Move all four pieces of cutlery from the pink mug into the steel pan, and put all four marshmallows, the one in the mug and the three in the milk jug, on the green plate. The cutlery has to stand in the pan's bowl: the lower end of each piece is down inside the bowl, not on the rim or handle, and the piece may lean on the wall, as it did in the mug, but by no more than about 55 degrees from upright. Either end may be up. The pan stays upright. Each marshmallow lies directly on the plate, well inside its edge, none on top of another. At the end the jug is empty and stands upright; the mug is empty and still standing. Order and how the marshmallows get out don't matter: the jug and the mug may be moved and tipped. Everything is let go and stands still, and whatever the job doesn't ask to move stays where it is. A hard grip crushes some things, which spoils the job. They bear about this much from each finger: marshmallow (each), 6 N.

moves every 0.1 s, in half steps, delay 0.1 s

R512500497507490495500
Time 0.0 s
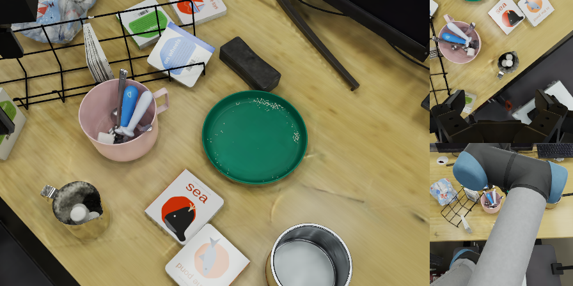C563 R448594311500600498512498401085

R523500493515480490500
R540502486526462483500
R548506481533452480500
R553514478539444476500
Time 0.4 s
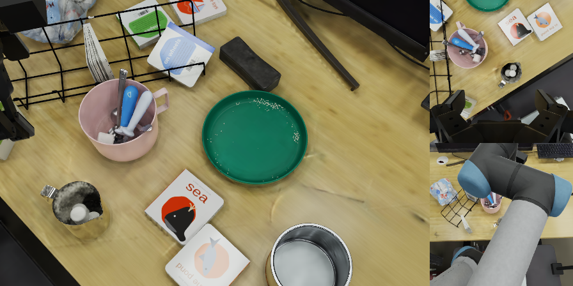C563 R454593309508599513532510406085

R549520477539444474500
R539528476539444474500
R535534476539444474500
R525546475539444474500
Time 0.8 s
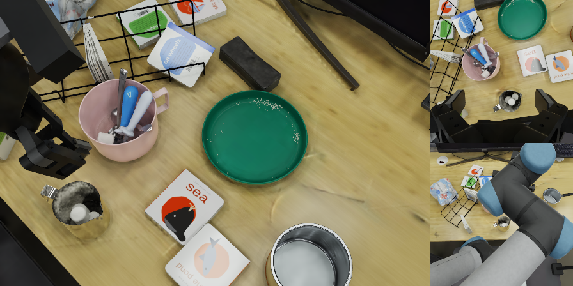C563 R462597305514590541565523427085

R519554474541444475500
R507568473539444474500
R501578470539444474500
R486596468539446474500
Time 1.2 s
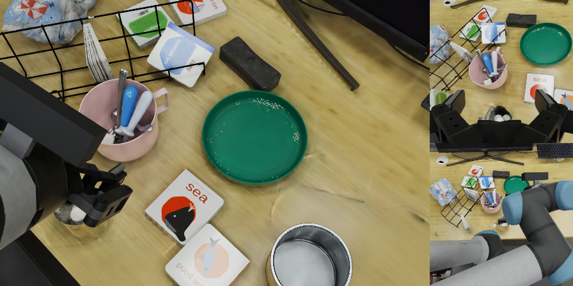C563 R465608300508575566589524461085

R476608465541446477500
R462622463539446476500
R456630465539446478500
R452628466535452480500
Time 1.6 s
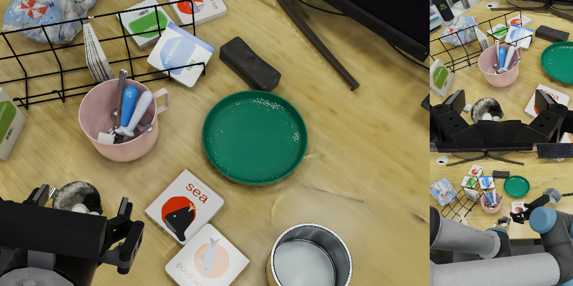C563 R460629293493557582599513499085

R453620468534454482500
R463592476526466485500
R472570485519474488500
R485534494509488495500
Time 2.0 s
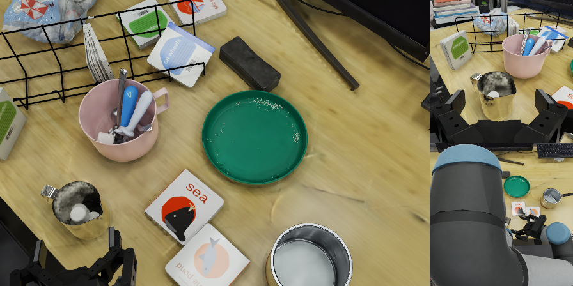C563 R453647288478544587597501524085

R492514499504494498500
R496500502
hold
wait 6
R496518520
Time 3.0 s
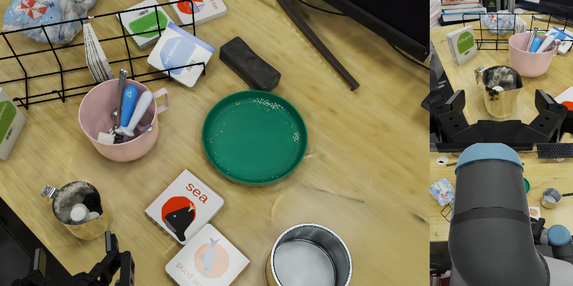C563 R452649288476542587596500526085

R489536539
R485552559
R485554563
R487548559
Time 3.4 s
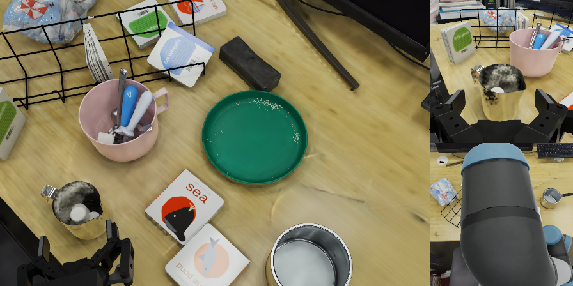C563 R450656296476542587596500526085

R488540551
R489530541
R490524535
R495514522500500500466
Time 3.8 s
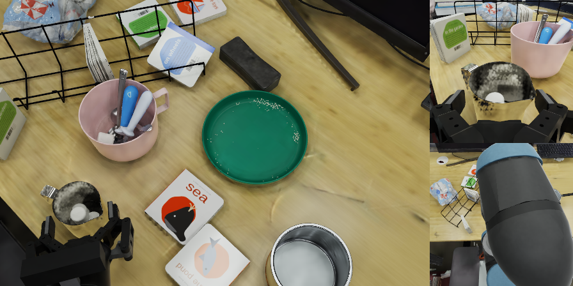C563 R448663304476542587596500526085

R499506510500500500466
R500500502500500500466
R500500500500500500481
R500500500500500500484
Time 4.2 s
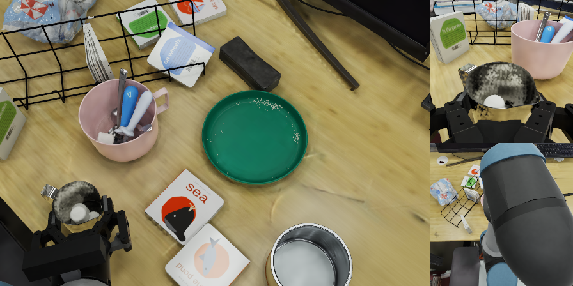C563 R448663305476542587596500526066

R500500500500500500484
R500500500500500500484
hold
R502474500
R502450500
R534434504487500494490
R562440507473500491490
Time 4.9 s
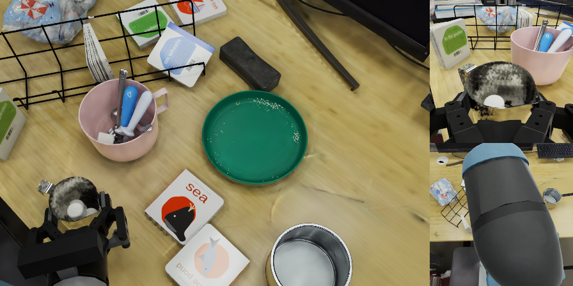C563 R448658306476543587596500526066

R599462513457500487490
R613484515451502486490
R622498520445502486490
R622500524445500486490
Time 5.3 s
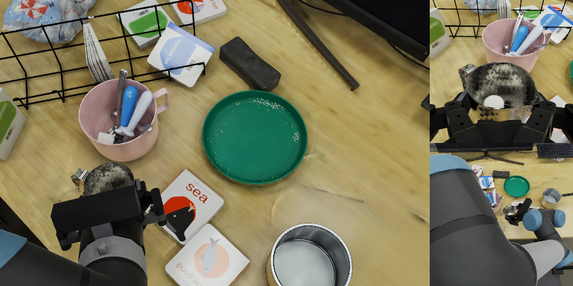C563 R468652308481569570597500526066

R619504536445500486490
R616506544445500486490
R611508553445500486490
R608510559445500486490
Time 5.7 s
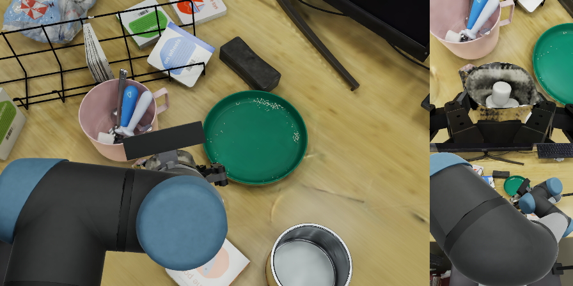C563 R489653315488590542597500526066

R603514564446500484490
R601514568446500484490
R597514570447500486490
R593512569451500486490
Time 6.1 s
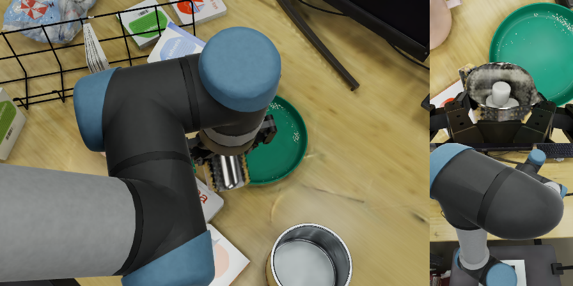C563 R507655327497600509596500526066

R570510556461500489490
R553508544471500493490
R526506523484500496490
R513504510494500497490
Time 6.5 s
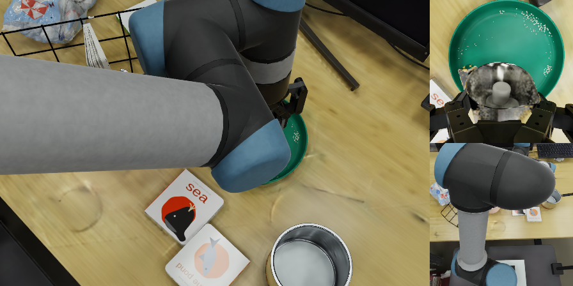C563 R518657335503599488597500526066

R500502500
hold
hold
hold
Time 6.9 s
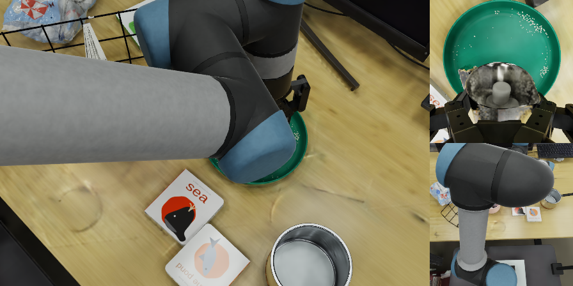C563 R518657335503599488596500526066

R506518503490500497490
R510536503480500496490
R509540507463500490490
R505530509455500489490
R501514512449500486490
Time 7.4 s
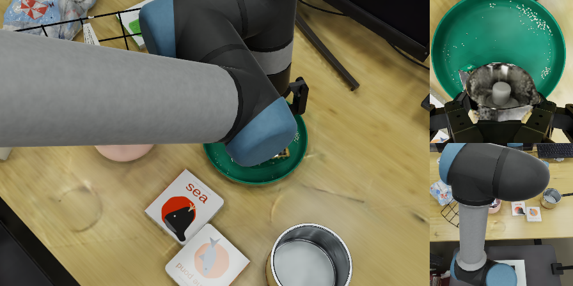C563 R519663336508595470596500526066

R499504510451500486490
R499496506461500489490
R500496500471500493490
R503498494478500495490
